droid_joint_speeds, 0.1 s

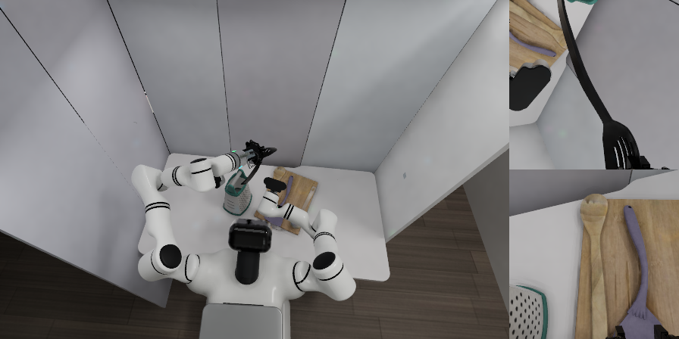R joints 56 114 -126 -81 -157 -92 263, 398 -96 103, 38 -11 -92, -30 -96 -1, 37. L joints -79 -73 96 112 120 90 -11, 434 -22 509, 70 -49 -53, 72 47 51, 4. Camera -186 -24 1324, 54 2 -84, 7 -100 2

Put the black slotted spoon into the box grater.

[-0.01, 0.00, -0.01, -0.02, 0.00, -0.01, 0.01, 0.38, 0.05, 0.01, -0.01, 0.02, 0.00, -0.02, 0.02, 1.00]
